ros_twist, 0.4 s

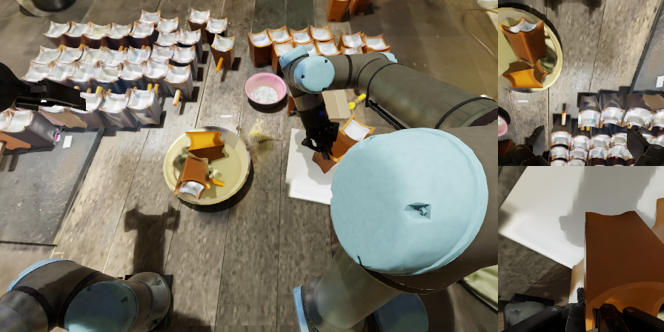R 410 -249 143, -55 -44 -71, 56 -82 7, 11. L 371 369 422, 46 0 -89, -2 100 -1, 88. Camera 78 4 770, 42 0 -91, 0 -100 0

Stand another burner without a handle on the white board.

right_twist: {linear: {x: 0.002, y: 0.000, z: -0.040}, angular: {x: 0.00, y: 0.00, z: 0.00}}
right_gripper: {position: 0.000}
left_twist: {linear: {x: 0.000, y: 0.000, z: 0.000}, angular: {x: 0.00, y: 0.00, z: 0.00}}
left_gripper: {position: 0.088}
